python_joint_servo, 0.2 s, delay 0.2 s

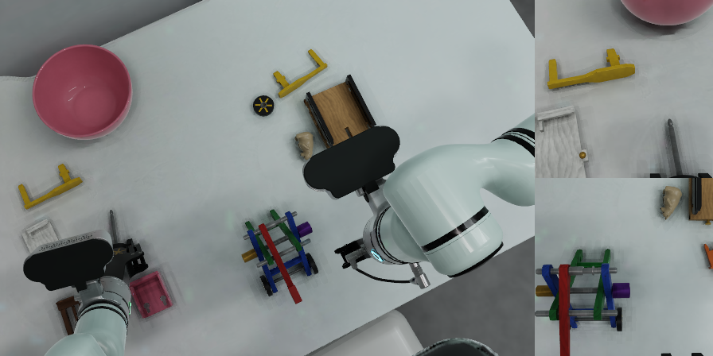R joints 54 93 -137 -123 58 100 97, 207 -121 155, 8 0 -100, -2 -100 -1, 17. L joints -31 -93 156 86 -8 -44 -77, 374 174 19, 52 -12 -85, -22 -98 0, 32. Camera 171 35 949, 21 -11 -97, -47 -88 0
right.servo_j([0.941, 1.623, -2.392, -2.144, 1.012, 1.738, 1.698])
right.gripper.move(0.017)
left.servo_j([-0.536, -1.625, 2.720, 1.493, -0.131, -0.775, -1.346])
left.gripper.move(0.032)

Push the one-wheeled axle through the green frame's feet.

right.servo_j([0.866, 1.513, -2.385, -2.146, 1.006, 1.603, 1.459])
right.gripper.move(0.025)
left.servo_j([-0.548, -1.578, 2.711, 1.582, -0.162, -0.827, -1.343])
left.gripper.move(0.000)
